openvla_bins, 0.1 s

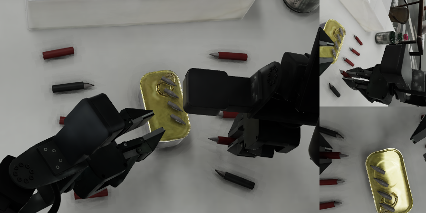R 111 47 880, -27 33 91, 4 -94 35, 11. L -18 29 805, 67 -29 69, 55 81 -19, 19. Camera 856, 17 -34 -93

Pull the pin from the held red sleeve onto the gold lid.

124 121 122 134 112 113 0 137 127 128 128 128 128 42
